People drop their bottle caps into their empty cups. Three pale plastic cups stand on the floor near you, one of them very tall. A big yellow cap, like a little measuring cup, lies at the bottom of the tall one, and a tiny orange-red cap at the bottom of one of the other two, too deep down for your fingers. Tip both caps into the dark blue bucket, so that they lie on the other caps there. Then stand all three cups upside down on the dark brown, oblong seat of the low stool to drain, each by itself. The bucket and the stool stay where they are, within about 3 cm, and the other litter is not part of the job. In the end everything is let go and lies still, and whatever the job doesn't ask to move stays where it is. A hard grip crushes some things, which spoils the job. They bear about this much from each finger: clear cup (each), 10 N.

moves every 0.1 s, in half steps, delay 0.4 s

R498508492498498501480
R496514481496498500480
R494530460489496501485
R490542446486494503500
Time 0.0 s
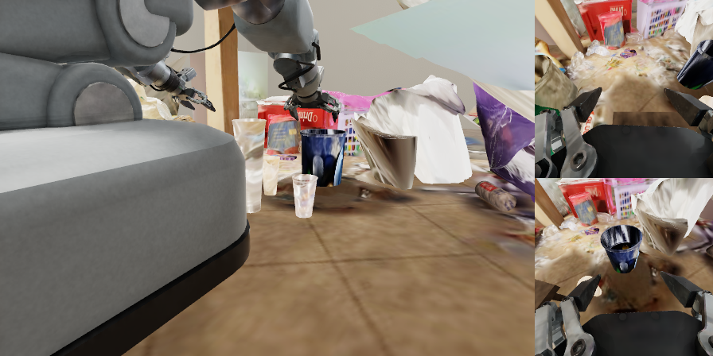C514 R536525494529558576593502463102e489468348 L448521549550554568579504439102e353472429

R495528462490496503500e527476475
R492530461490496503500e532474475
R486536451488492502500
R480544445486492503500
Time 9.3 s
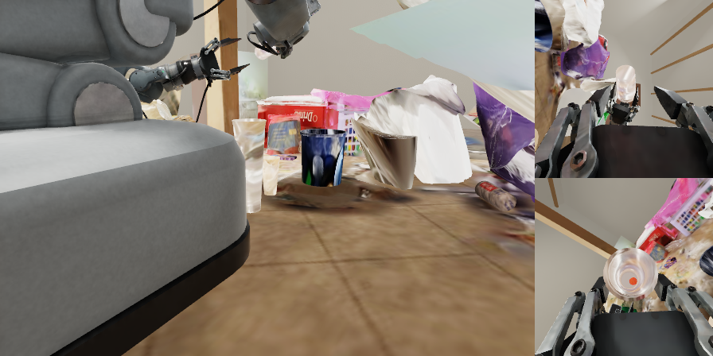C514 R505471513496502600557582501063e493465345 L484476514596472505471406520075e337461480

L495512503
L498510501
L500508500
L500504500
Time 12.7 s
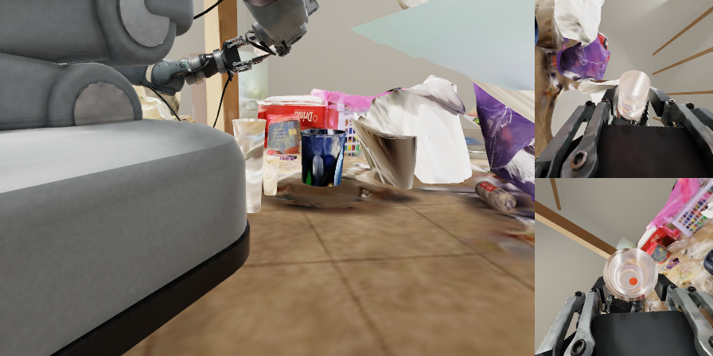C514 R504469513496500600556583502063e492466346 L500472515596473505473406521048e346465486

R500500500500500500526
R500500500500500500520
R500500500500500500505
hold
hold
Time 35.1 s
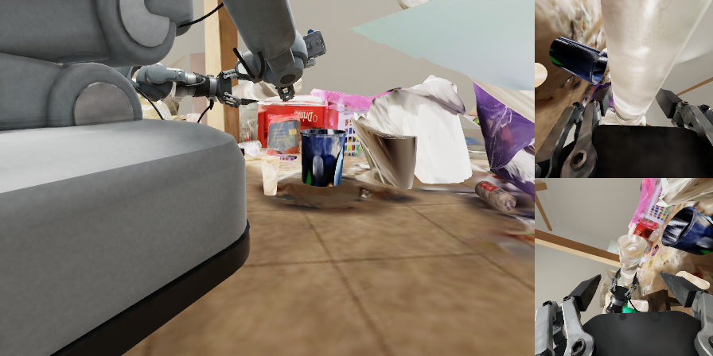C514 R507493484503506600537593493101e481448328 L493503528590511542494407536068e341463482

R495512496495496491494 L528514567513484511500
R494516494494496490494 L528518562518488515500
R493520492492494486494 L531524558521488520500
R492522491492494486494 L532520540524494526500e547514517
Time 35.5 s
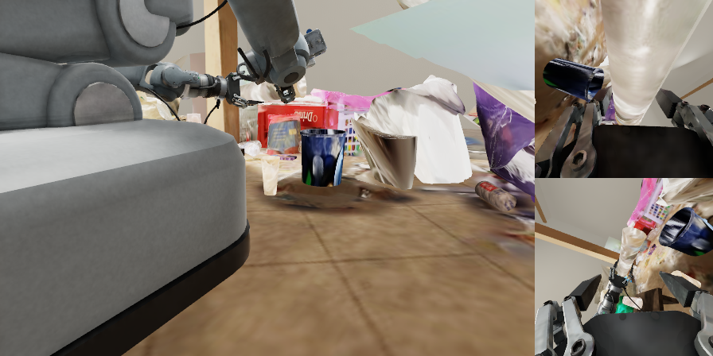C514 R506496483501509600542590491098e482447328 L497505539585512551496404528068e348469481

R493522492492494486494 L532514516523502528500e535506522
R492524493490494487494 L531506506523504528500
R492522493490494487494 L534494499523508528500
R491518492492494486494 L537482493523510528500
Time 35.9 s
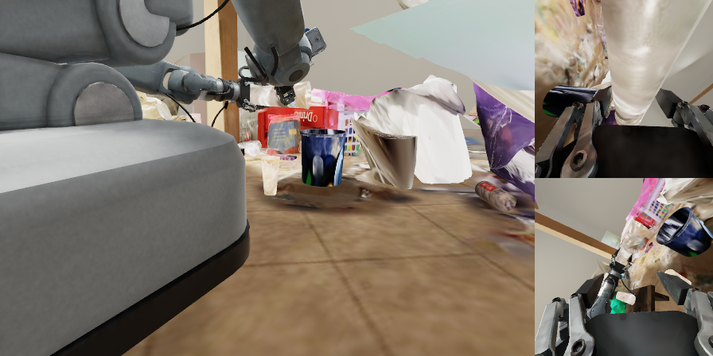C514 R505499482498514599550586489091e485446327 L502509551578515561507401515068e358472485

R491518492492494486494 L538472495525510527500
R492520493492494486494 L541464491525510527500e525492532
R490520494492494486495 L541462491525510527500e527494528
R490518494492494486500 L543462487522510527500
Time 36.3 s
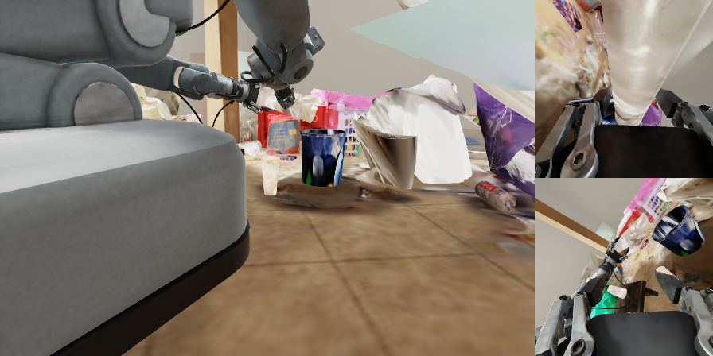C514 R503504480495521598559580486083e487445326 L508511552576522561529404498068e364472490

R490518494492494486500 L544462489522512527500
R492518493492492486500 L547464485522514527500
R492518493492492486500 L547468485524514526500
R493520495492494486500 L548472480524514526500
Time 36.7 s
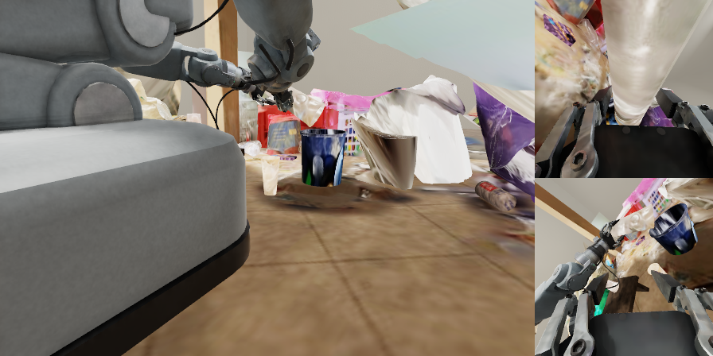C514 R501508478493527596567572484076e489444326 L515506551575528560548415479068e368470498

R489520497493494488500 L548476480523514528500e549490525
R493520504493494488500 L548476480523514528500e552490523
R497522511492494486500 L547474481522514527500
R499522519492494486500 L531478478521518525500
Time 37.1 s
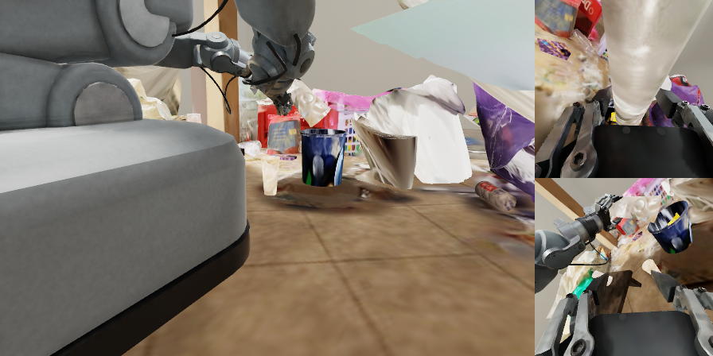C514 R500513477492534594575564484076e492443326 L523501549574534559562431462068e376466506

R500524525492492486500 L514478476520520523500
R504524528492492486500 L478482469519524517500
R505524529492494486500 L454480459516528512500
R502514520495496491500 L464490470508518507500e449484508
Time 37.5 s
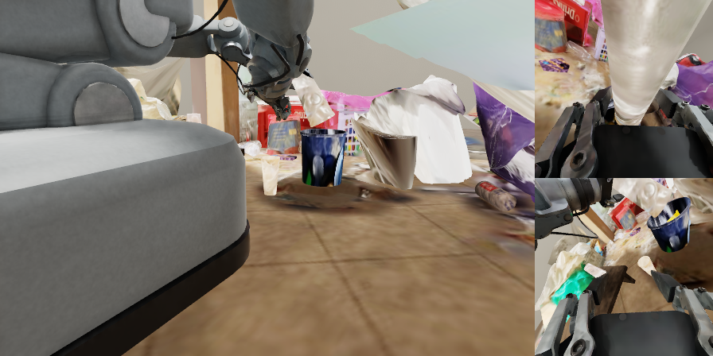C514 R499517478491540591581556484076e494445327 L531498544572540557569452446068e384463511

R502510515497498495500 L468484468505518502500e450486501
R503514517496498493500 L453486462505522502500
R502516520495496491500 L433490467508522502500
R501510513497498495500 L462490469504516500500
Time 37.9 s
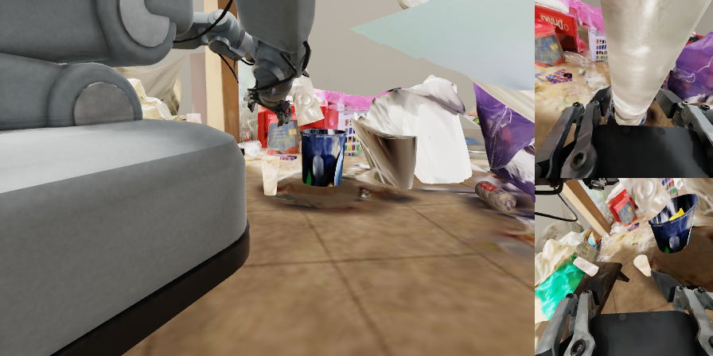C514 R499522483491546589587547485076e497450331 L526496540575543550565468431068e378457517

R503510514496498493500 L461494467504518503500
R503516517495496491500 L451490461505522504500
R503514521495496491500 L435490463507524505500
R501510513497498495500 L463488471504516500500
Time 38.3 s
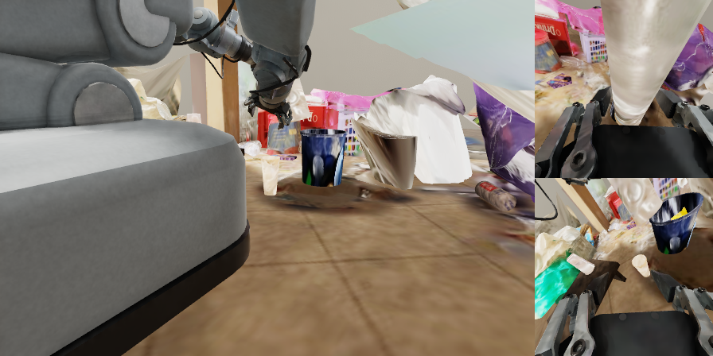C514 R500525485491549587589542485076e498453334 L516493534580542542556473421068e365452517

R501510513497498495500 L461490471505516502500e452472488
R503516517496496493500 L451490461505522502500e441462485
R503516521495496491500 L434492464505522504500
R502510515497498495500 L458492475504514503500
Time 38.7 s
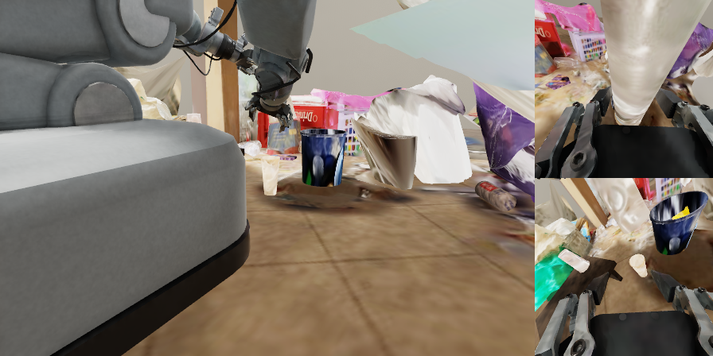C514 R500527488492552585592537486076e500456337 L506493528584543533545477414068e353444517

R499508514497498495500 L460494470504516503500
R502514515495496491500 L449496462505522502500
R503516521497496490500 L434500464506522503500
R502510515499498494500 L459500472502514503500
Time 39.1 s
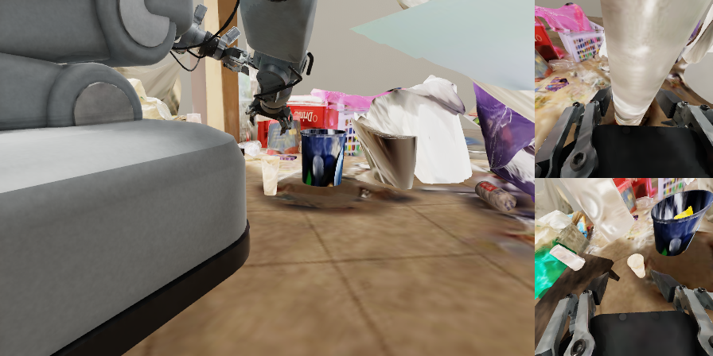C514 R501530491492555583594532488076e501459341 L496491523587544524534482408068e342436515

R501512513497498495500 L461504471502512503500
R502514515495498491500 L450506464504516503500
R503516521495496491500 L433512462504518503500
R499510514497498495500 L458508471501512502500
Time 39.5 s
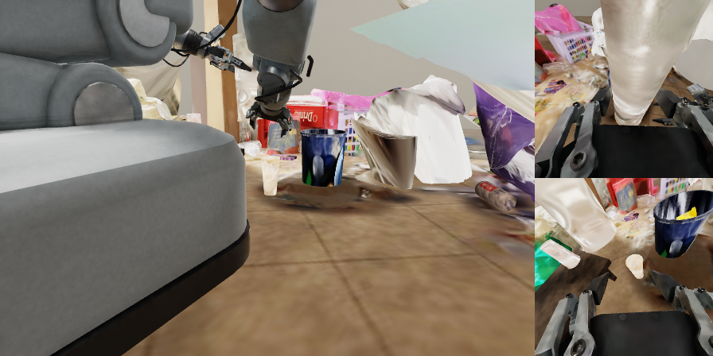C514 R501533494493557582596527489076e502461343 L486491518588544515523486404068e334427513

R502510515497498495500 L459512472502512503500
R500514516496496493500 L450512464504516503500
R503514521495496491500 L434520464504516503500
R502510515497498495500 L457514473501510502500
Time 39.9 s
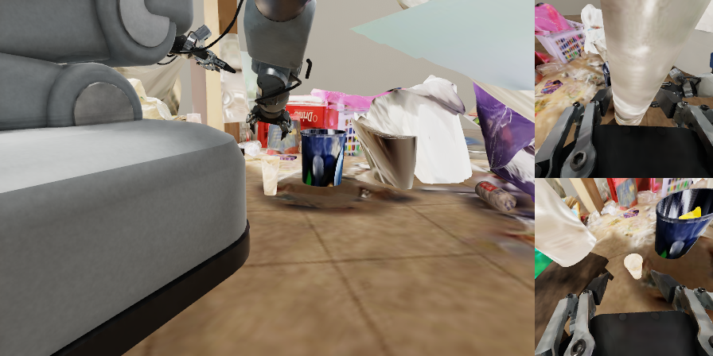C514 R501536497495560580597521490076e503464347 L475492512589546507513490401068e327418509

R502510515497498495500e521506520 L456516474502510503500
R502514515495496491500e525508525 L447516468504514503500
R502516520494496490500 L434522464502516503500
R501510513497498495500 L457516476501510502500
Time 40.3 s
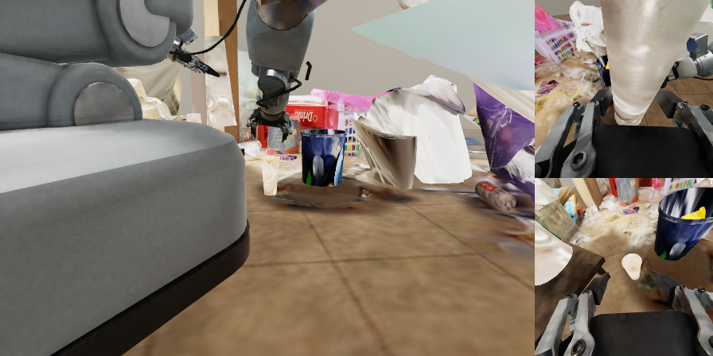C514 R502538499496563578598517492076e504467351 L465495507588547500504493400068e322410505

R501510513497498495500 L455516477502510503500
R503514517496496493500 L446516469504514503500
R502514520495496491500e524508530 L436520467503514505500
R502510515497498495500e526502522 L457516476502510503500
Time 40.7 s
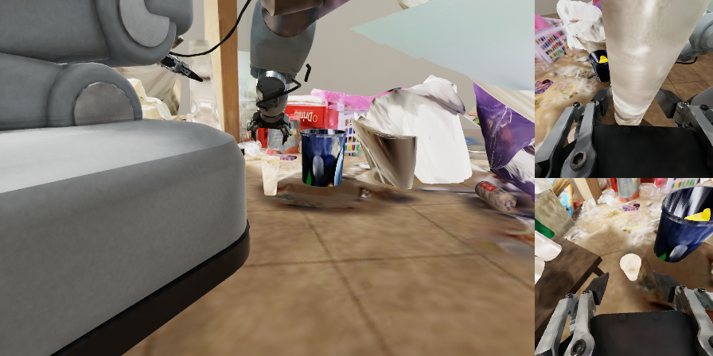C514 R502541502498565576599511494076e507468356 L455498501587548493495495400068e319404502

R500510512497496495500 L465512478501510502500
R501510511497496495500 L467510477501510502500
R503508510497498495500 L465512483501508502500
R500506509 L472508483500506500500
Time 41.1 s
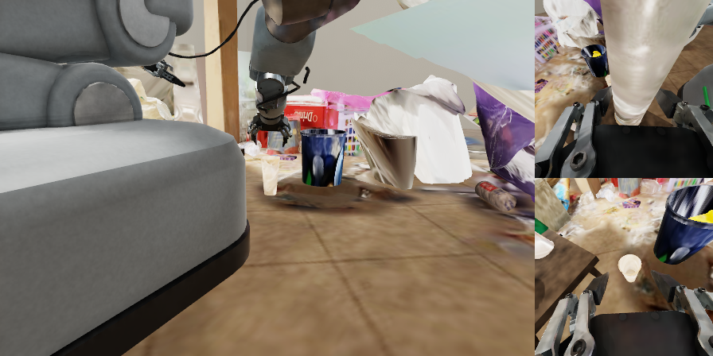C514 R502544505499568574600507495076e509470360 L445501497585551488487498401068e317399500

R499504507499500498500e517498513 L476508486501504502500
R501502506498498497500e523496512 L482506489
R501502506 L488504491498504501500
R500502504 L488504491500504500500
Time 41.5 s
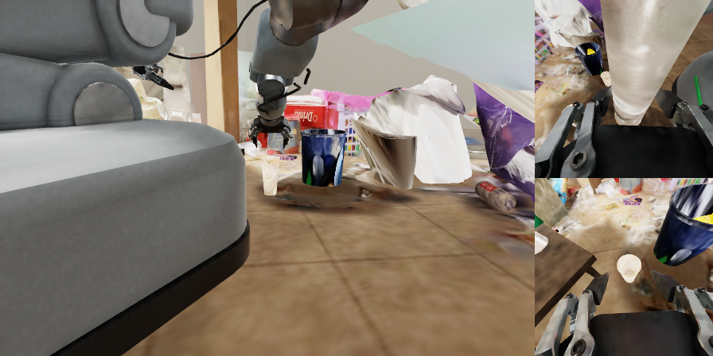C514 R503545507500569572600504497076e512471363 L439503493584551484481500402068e317396499

R502504503 L485504490501504502500
R501502506501500497500e519496513 L485504490501504502500
R499502507e523496512 L492502493
R499500503 L494500494
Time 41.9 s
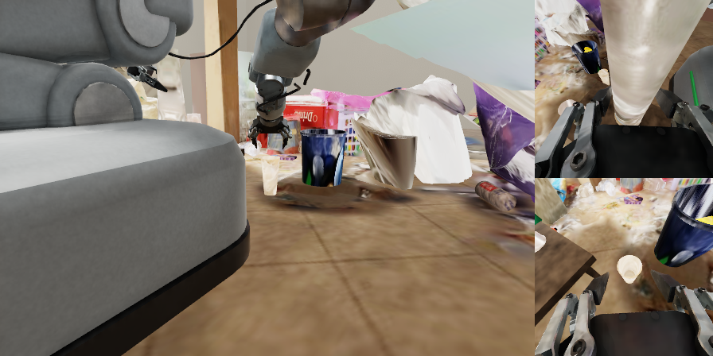C514 R503546508500570572600502498076e515471365 L436504492584552482479500402068e316394498

L497500495
L497500495
L499500494
L499500494
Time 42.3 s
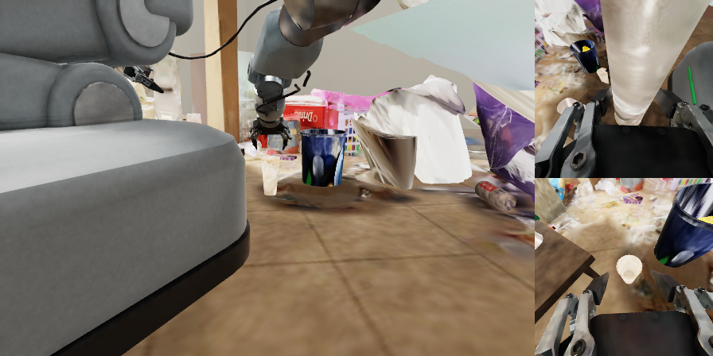C514 R503547508501570572600501498076e517470366 L434504491583552481477501403068e316393498

hold
hold
hold
hold
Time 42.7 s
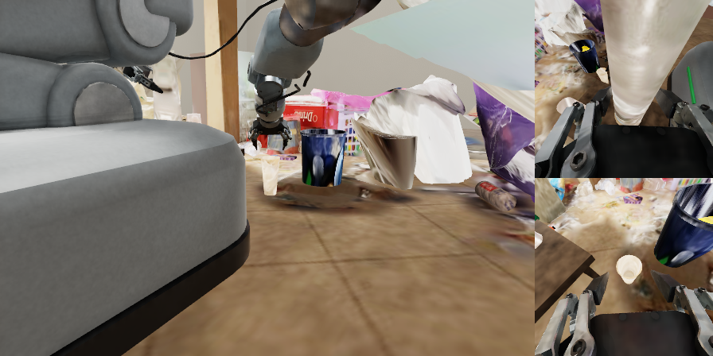C514 R503547508501570572600501498076e517470366 L434504491583553481477501403068e316393498

R502506503 L499504498
R501512506 L498508497
R502526512 L495518496
R498536517 L494524497499500498500
R502544520e507510533 L495528498
R500550521e507510537 L493532499
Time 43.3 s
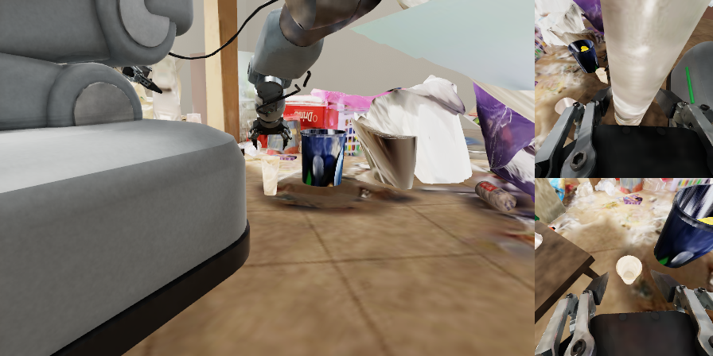C514 R503547509501570572600501498076e517470367 L434505490583552480476500403068e316394498

R502548520499500498495 L496526500499498498500
R501546518497500499495 L497522502
R499540514497500499494 L498514505
R502534515500500500494 L500508504
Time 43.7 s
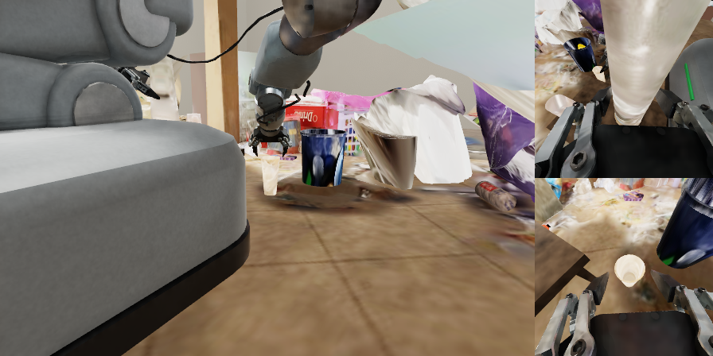C514 R503554512501569572600501498076e517472371 L432509488583552479475500403068e317396499

R498526508500498500494 L501504506500498500530
R500518504499500498494 L501502506500498500530
R499508503500500500494 L500502504502498499523
R497502502500500500494 L502502503502498499508
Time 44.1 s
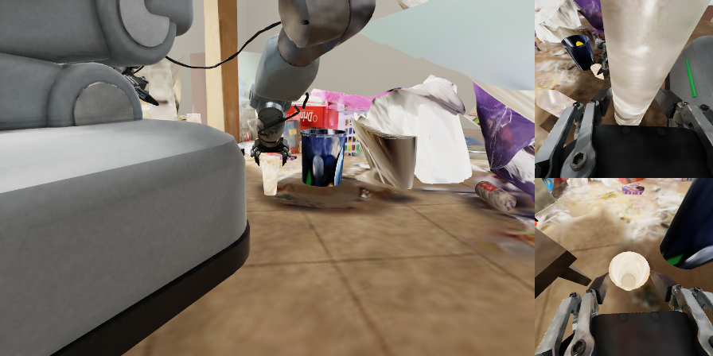C514 R503561516501570572600501498069e516474377 L432512487583551478475499403068e317399500

R500502500500500500494 L496492505
R500502500498500501494 L490480506
R498502501498500501495 L477458508
L473440509
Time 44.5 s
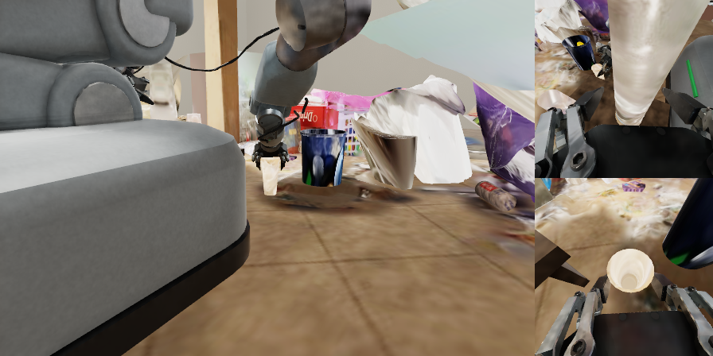C514 R503564517501570572600500498062e516475379 L432513488584551479476500403097e317399500

L470432512
Re511496503 L472430511
Re511496503 L474438510
L481436515495502498500
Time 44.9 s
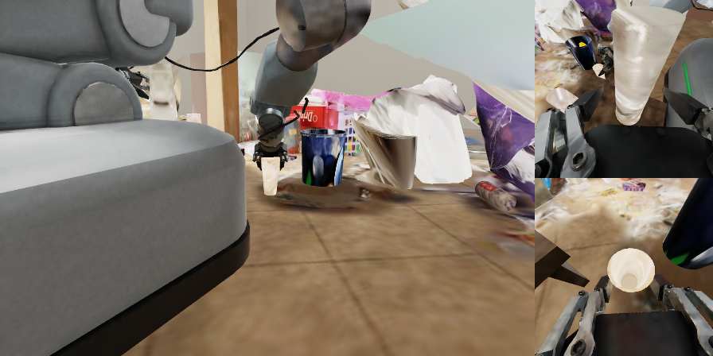C514 R503564517501570571600501498057e516475379 L428508489584551480477499403097e316393498

L487432517489500497500
L492452518
R502490499 L505458520488500495500
R502480499 L516446528475500493500
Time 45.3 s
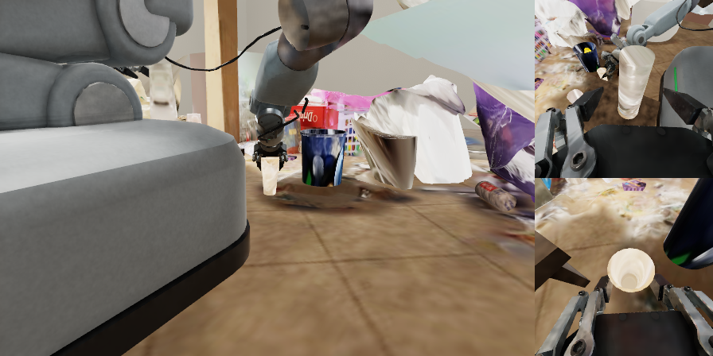C514 R503564517501570571600501498057e517475379 L422495491584551479477498403097e315379491

R497454502505500504500 L522444543472500491495
R493436504508502507500 L526448543469498490495
R492418507512506514500 L529452543469498490494
R488406507516508521500 L529450543469498490494
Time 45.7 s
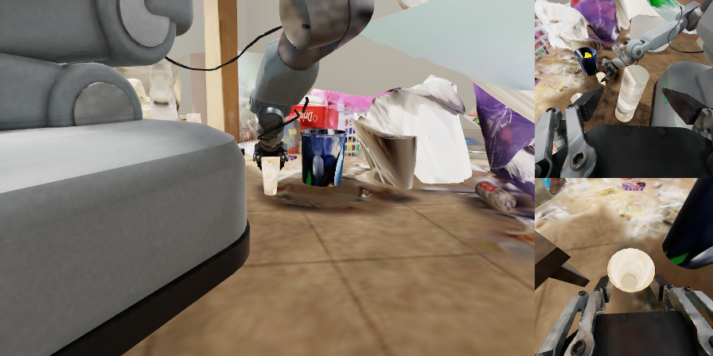C514 R503564517501570571600501498057e517475379 L421484494585546474478487403097e315374488

R489400509523510524500 L530450545467498491494
R486402508525510527500 L529450543467498491494
R483406507526510529500 L529450543466498489494
R486404508525512527500 L529450543466496489494
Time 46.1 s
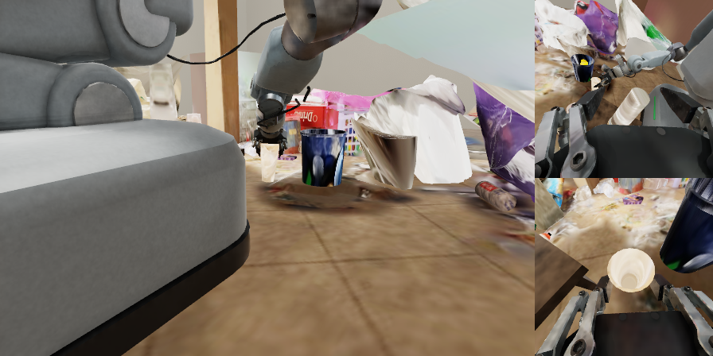C514 R502551517498566575600508495057e518473374 L427473501588532466478465409092e314381491

R487412505522510527500 L529462539472496491494
R487416505520508523500 L528470533474498491494
R493434504516508516500 L523478524478500494494
R489432504517506518500 L524488523481498495494
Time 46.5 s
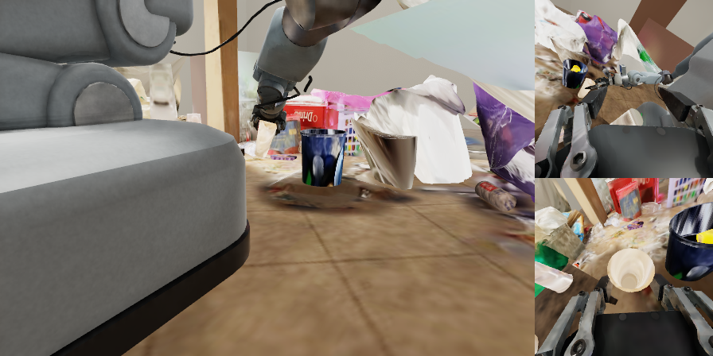C514 R500533519493552585596528491057e517470366 L433463508591516461476444421085e315389495

R487426505516508521500 L529494523478498494494
R490424506517508518500 L530496520477500492494
R490422506517508518500 L530500520477498492494
R491422505516508521500 L531504522478498494495
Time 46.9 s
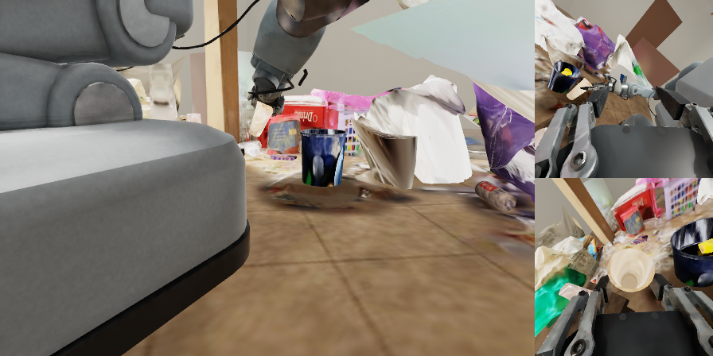C514 R498518519492539592590543490057e514468360 L438457514592504461474431432078e317398499

R490418506518506520500 L532506516478498494500
R490418506518506520500 L532508516478498494500
R490420506518508520500 L532510516475498493500
R489420504518508520500 L530510517475498493500
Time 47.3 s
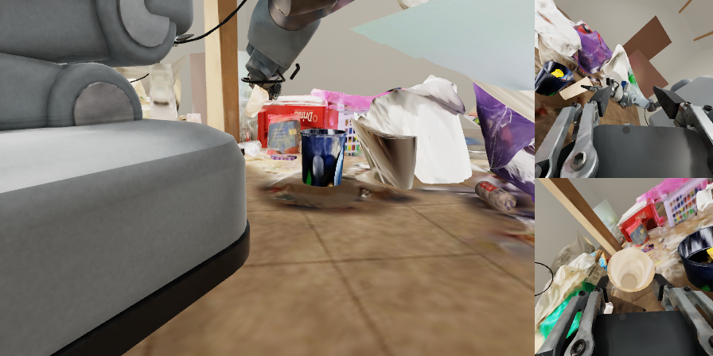C514 R496504520493528596582556490057e510468357 L444457518592493462471422444071e320407504

R489420504518508520500 L530510517476498495500
R491418505518508520500e459510496 L530510517476498495500e520554503
R489418504516506521500 L531510515476498495500e521556500
R490420503516508521500 L531510519475498493500
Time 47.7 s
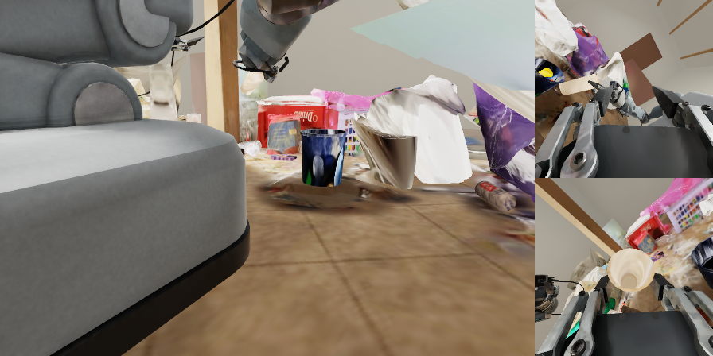C514 R494489521495516599574567493057e506468354 L451457521592482466468415458069e325416507

R493418504518508520500 L532510521476498495500
R490426503517506518500 L531508519479498496500
R492450502511504512500 L519508510487498498500
R492460502508504509500 L517510506490498499500
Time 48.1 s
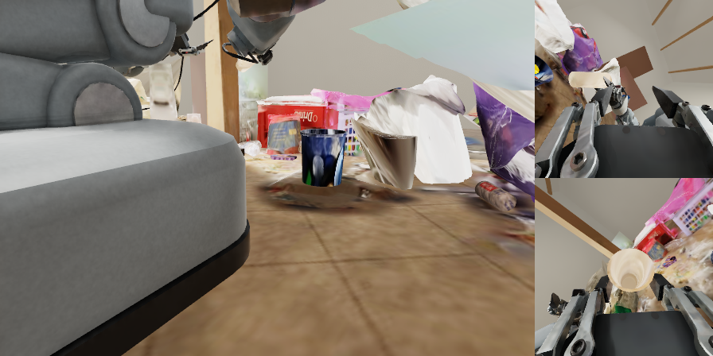C514 R493474521498504600564577498057e499470353 L458459524591472471464410474069e329426508

R494462501508504509500 L517510509490498499500
R491460500509502511500 L517510506490500499500
R494466501508502509500 L513510507490500499500
R494470501507502508500 L510508506493500499500
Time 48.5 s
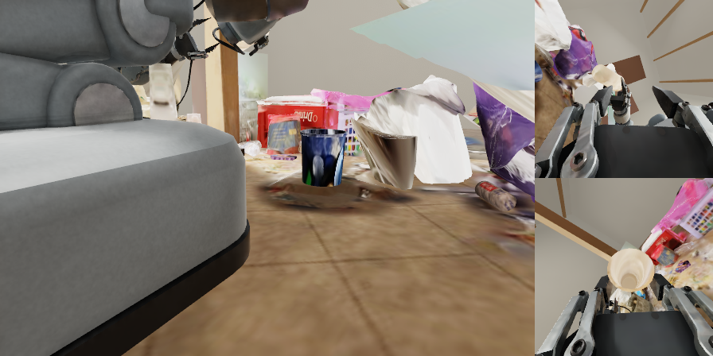C514 R492463522503495600556583503057e493471354 L463459527591465476461409485069e333433509

R496478500506502506500 L508506502496500500500
R496482500503502505500 L506504503496498500500
R496482500503500505500 L508504502496498500500
R496478500505500504500e507502505 L508506502496500500500
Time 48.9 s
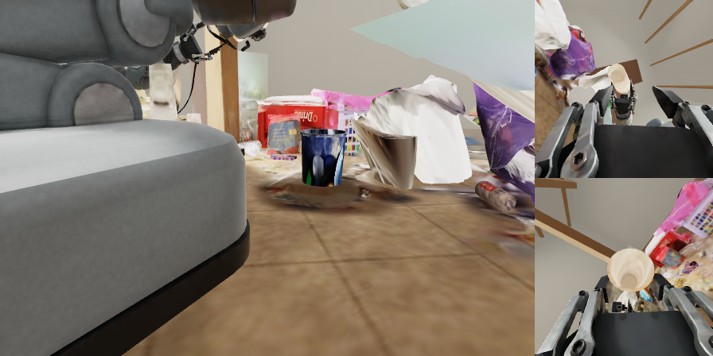C514 R491456522506491599551586505057e490472355 L466460529590462478459409491069e336436509

R496478500505500504500 L510506501496500500500
R497484502 L505506502
R498492501 L503504501
R498494501 L502504499
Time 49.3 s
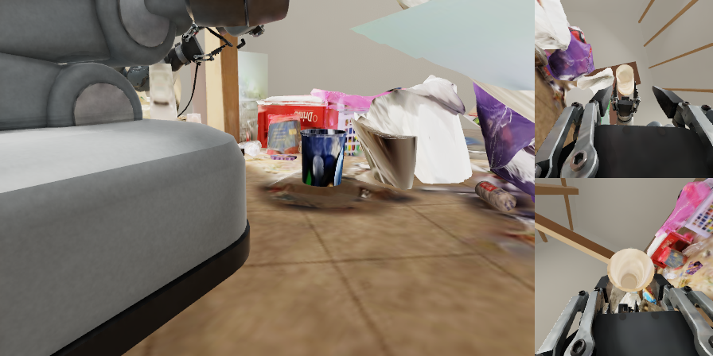C514 R491453522507489599549587507057e489473355 L467460530590461481459409494069e337437509

R498496501 L502504499
R498496501 L502504499
R498496501 L502504499
R498496501
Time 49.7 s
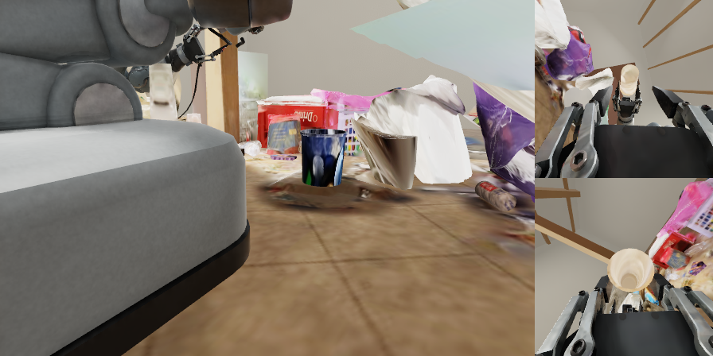C514 R490452522507487599548588508057e489473356 L468460530590460481458409495069e337438509

hold
hold
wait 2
L506498499500500500495
L512494498500500500495
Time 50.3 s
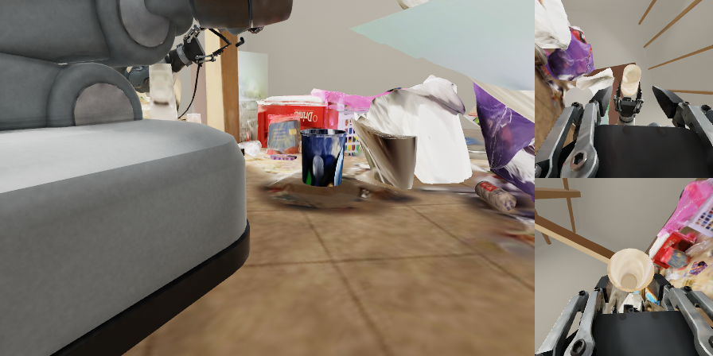C514 R490451522507487599547588508057e489473356 L468461530590460481459409495069e337438509

L526484497499500498494
L535476496501500497494
L539472496502500499494
L536472498502500499494
L530474497501500497495
L520482498
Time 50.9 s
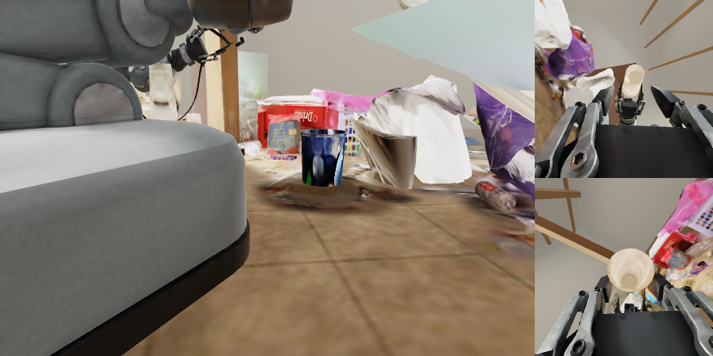C514 R490451522507487599547588508057e489473356 L471460529590461482460409496064e338439510

L515486498
L514488501
L516486500
L514486501
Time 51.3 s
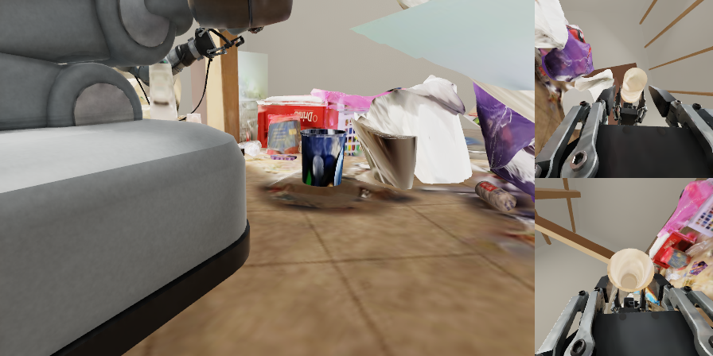C514 R490451522507487599547588508057e489473356 L478457528590461481459409496057e340440511

L512486500
L512488500502500499495
L512488500502500499495
L508488502501498497494
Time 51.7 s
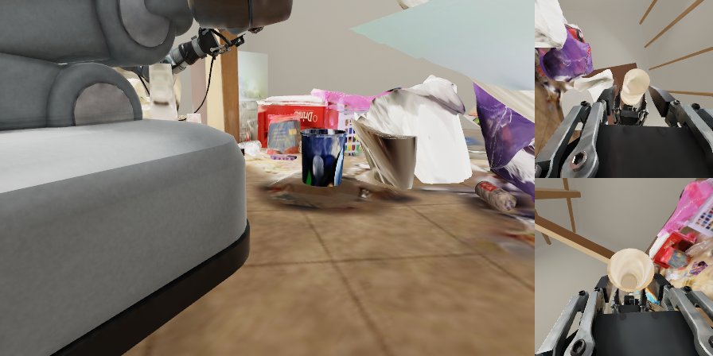C514 R490451523507487599547588508057e489473356 L480455527590461481459409496057e341441511

L504492503501498497494
L501496502502500499494e502494508
L501496502500500500494e502492508
L499496503500500500494
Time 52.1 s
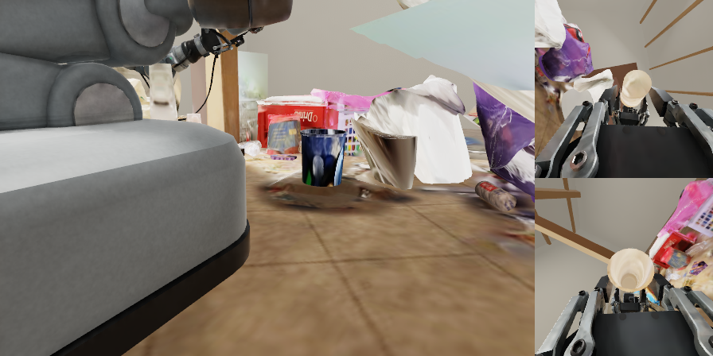C514 R490451523507487599547588508057e489473356 L482454527590461481459409495053e342441511

L498498501500500500494
hold
hold
hold
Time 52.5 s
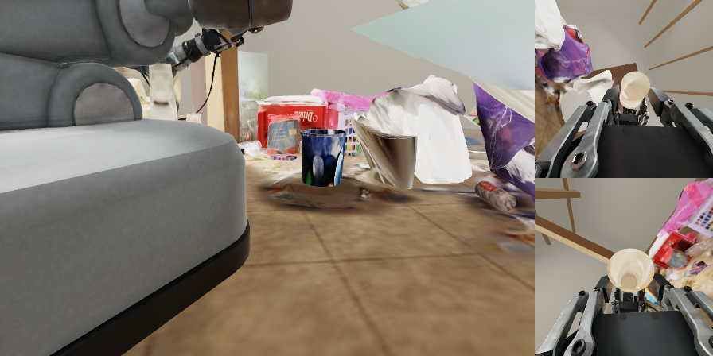C514 R490451523507487599547588508057e489473356 L483454527590461482459409495046e342441512

R499500498500500500526 L501498502500500500507
R499500498500500500526
R500502500500502500519
R500502500500502500505
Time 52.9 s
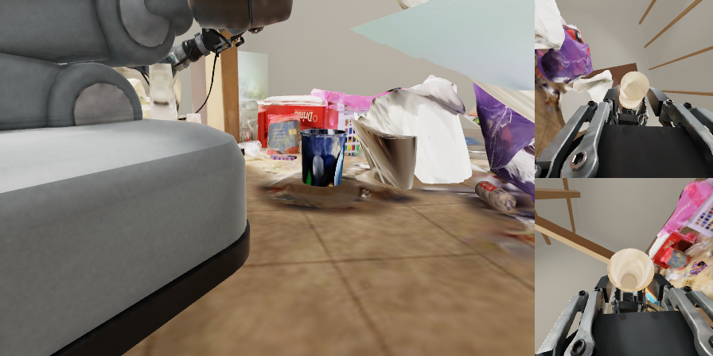C514 R490451523507487599547588508057e489473356 L483453527590461482459409495045e342441512

hold
R502504499
hold
R501504490
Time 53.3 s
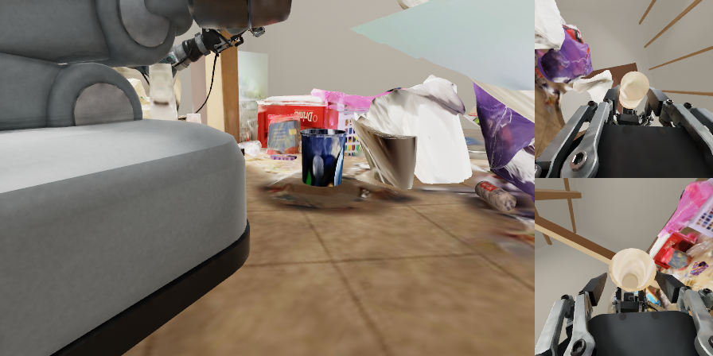C514 R490451522507487599547588508082e489473356 L483453527590461482459409495045e342440512

R500504479
R498502460 L494504506
R501502444 L491504512
R509504435 L483508519504500500500
R518504430 L480512521508502502500
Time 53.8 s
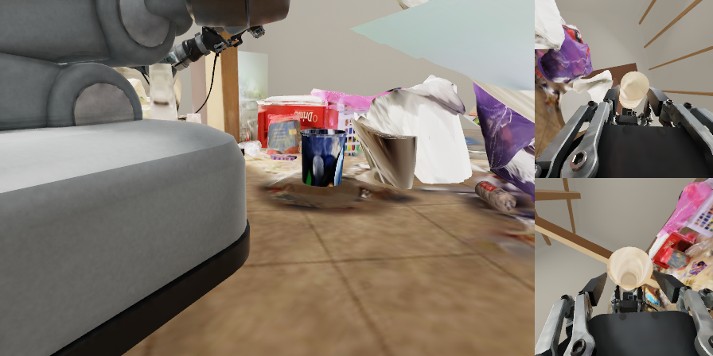C514 R490452521508487599547588508082e489472354 L483453527590461482459409495045e342440512

R514502455 L487510517505502502500
R518500467 L485512511514502504500
R526498465 L484520504521504509500
R525500467 L483524503529504511500
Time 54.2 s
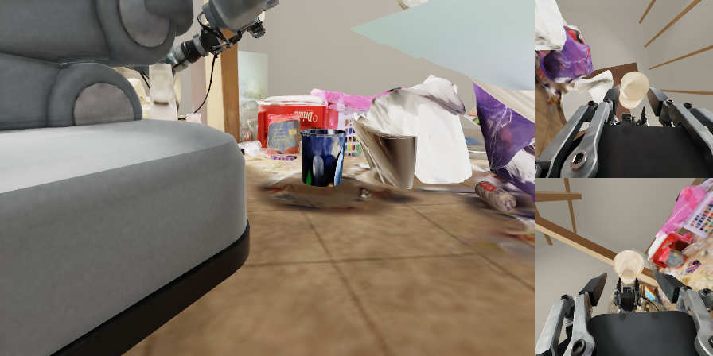C514 R491453510508487599547588508082e490464344 L481455529590462480460409493045e342440513

R518500479 L487524493535506513500
R510496490 L490524487535508513500
R504496495 L490524490536506514500
R500496500 L492526486536506514500
